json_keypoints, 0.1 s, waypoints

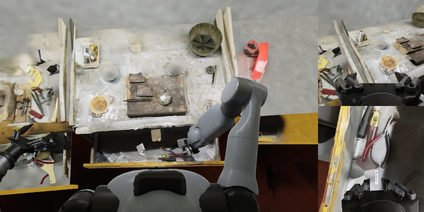R 275 -189 -194, 0 -1 -100, 97 25 0, 27. L 294 450 235, 74 -31 -60, -37 -93 2, 90. Camera 44 2 1150, 34 -1 -94, -3 -100 0
{"right": {"points": [274.3, -188.0, -73.7, 251.7, -194.8, -193.8, 297.7, -182.9, -193.7]}, "left": {"points": [205.6, 487.9, 306.3, 273.8, 399.4, 236.0, 314.8, 501.3, 233.4]}}

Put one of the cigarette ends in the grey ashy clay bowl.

{"right": {"points": [276.5, -185.2, -85.8, 253.3, -192.0, -205.8, 299.7, -180.0, -205.8]}}
